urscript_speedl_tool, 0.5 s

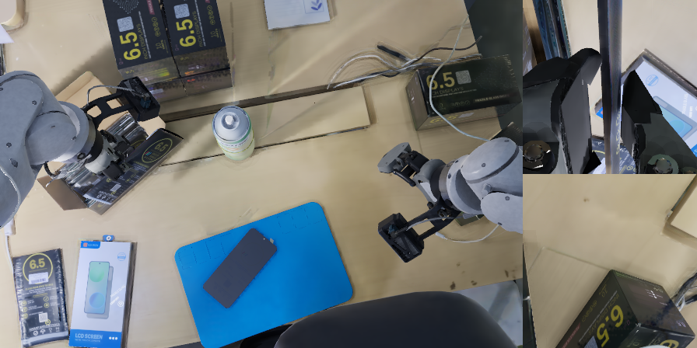R 240 959 185, -28 95 16, -66 -31 68, 120. L -225 941 216, 24 97 -2, 61 -17 -78, 8. Camera 1148, 0 98 21, 100 0 0

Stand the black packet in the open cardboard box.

speedl(in_tool([-0.202, -0.147, -0.050, 0.49, 0.18, 0.17]), a=5) # right
rq_move(0) # right
speedl(in_tool([-0.049, -0.087, -0.019, 0.32, 0.03, -0.08]), a=5) # left
rq_move(255) # left
